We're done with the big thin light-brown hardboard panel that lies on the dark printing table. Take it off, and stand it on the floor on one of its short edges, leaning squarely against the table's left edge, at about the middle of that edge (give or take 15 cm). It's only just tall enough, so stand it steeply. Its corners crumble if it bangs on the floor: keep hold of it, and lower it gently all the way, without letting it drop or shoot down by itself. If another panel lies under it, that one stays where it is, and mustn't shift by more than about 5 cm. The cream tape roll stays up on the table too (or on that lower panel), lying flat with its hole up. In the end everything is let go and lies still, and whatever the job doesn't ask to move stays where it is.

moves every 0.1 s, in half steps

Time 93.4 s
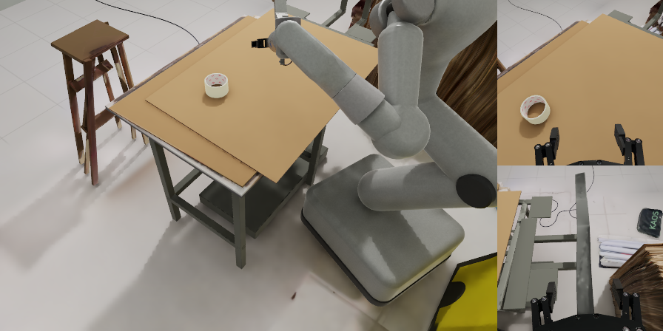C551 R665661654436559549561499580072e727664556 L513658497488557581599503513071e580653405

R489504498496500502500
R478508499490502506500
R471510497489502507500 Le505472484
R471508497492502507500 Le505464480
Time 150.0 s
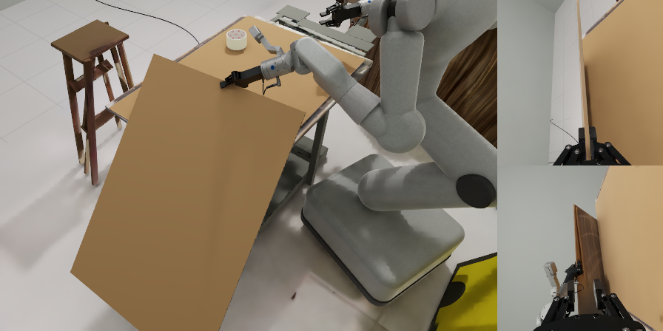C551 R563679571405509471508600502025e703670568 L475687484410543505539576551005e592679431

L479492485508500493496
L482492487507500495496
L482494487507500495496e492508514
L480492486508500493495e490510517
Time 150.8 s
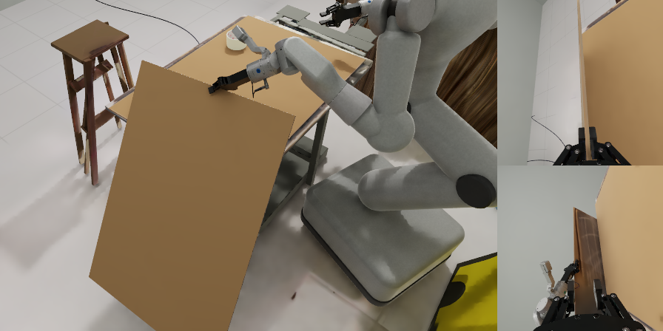C551 R563679571405509471508600502025e703670568 L468685476415551508546566560005e587679432

L483494490507502495496e488506514
L482494487508502493495e487506515
L480494486510500494496
L479496485510500494496
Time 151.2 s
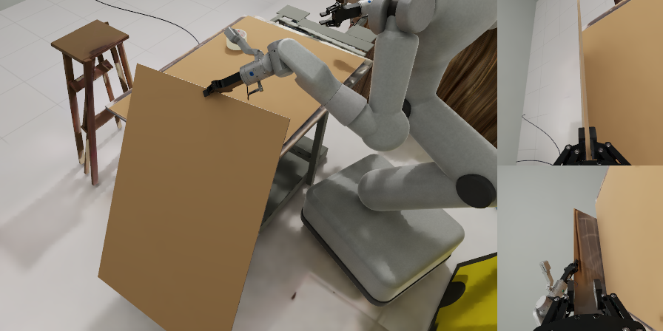C551 R563679571405509471508600502025e703670568 L464685472417555511548560563005e584680434

L479496485508500493495
L485494494505502496495
L486494492506502497495
L484498488510502494495
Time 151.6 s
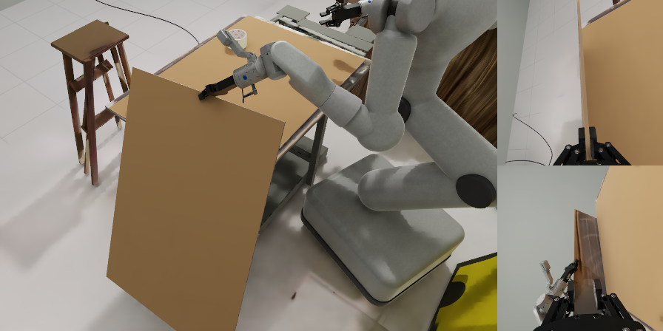C551 R563679571405509471508600502025e703670568 L461686469420558514551555566005e580680434

L479498485511500493496e478502510
L478498487508500493495e477502512
L479496488510502494495
L482500487510502494495
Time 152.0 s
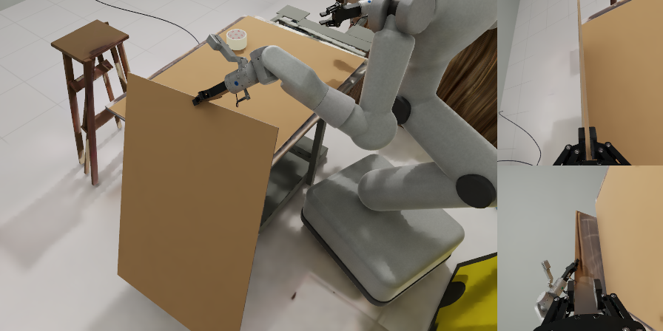C551 R563679571405509471508600502025e703670568 L457688465423562517553548570005e576679435

L482502487509502496495
L481504489511502497495
L481504489512502495495
L481504489510502494495
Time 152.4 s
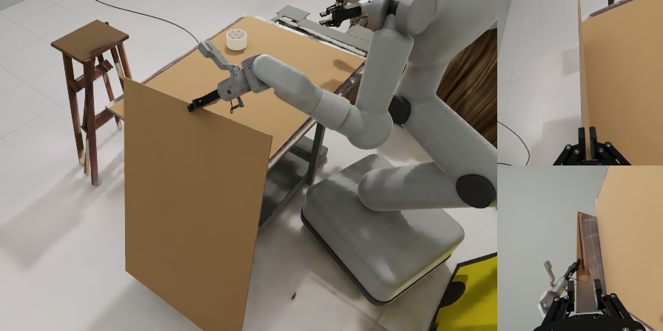C551 R563679571405509471508600502025e703670568 L453691461426564521555540573005e574679435

L486500492508502498495
L488502493508502498495
L485506494510504499495
L483508493510504499495
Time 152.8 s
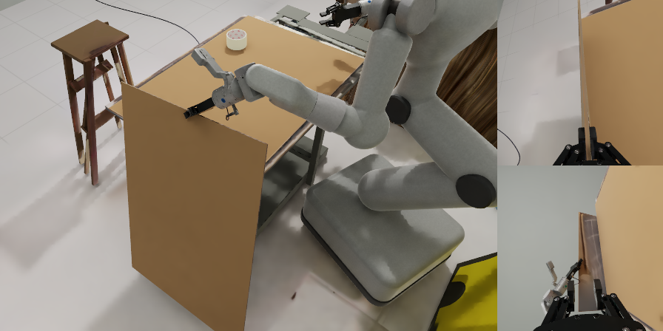C551 R563679571405509471508600502025e703670568 L451694458428565525557535574005e572679435

L483506493511502497495
L483506493511502497495
L485504494510502499495
L487506495510502499495
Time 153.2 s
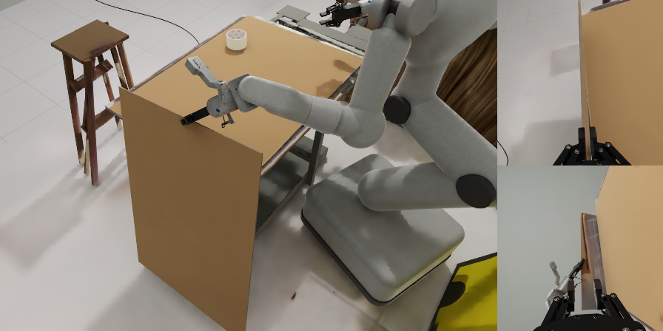C551 R563679571405509471508600502025e703670568 L448698455430565529558528576005e570678435

L487508495510502499495
L487510495507502500495
L488508497507504500495
L488506497509502501495
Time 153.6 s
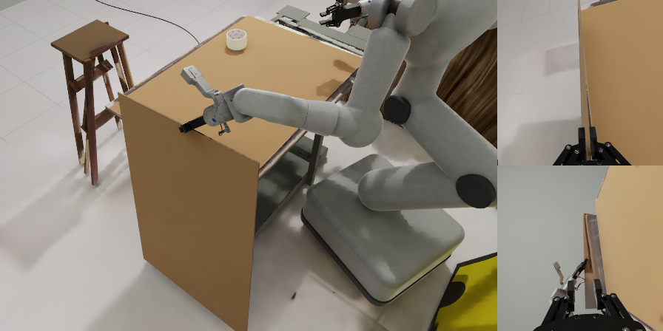C551 R563679571405509471508600502025e703670568 L446703453432565532559523577005e568678436

L489502498509502501495
L490498501506502501495
L492496502
L494498503
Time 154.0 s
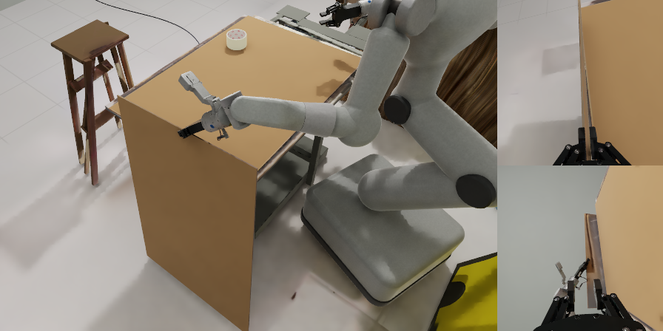C551 R563679571405509471508600502025e703670568 L446706452432565534559521578005e567678436

L494498503
L494498503505502503495
L494496503505502503495
L494494503
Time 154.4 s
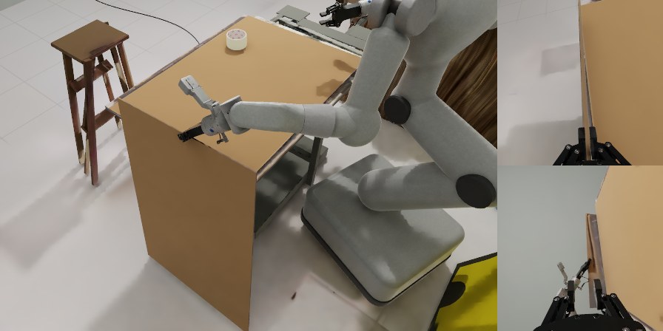C551 R563679571405509471508600502025e703670568 L445708451433565535559520578005e567678436

L494494503
L494494503
L494492503
L494492506503502502495
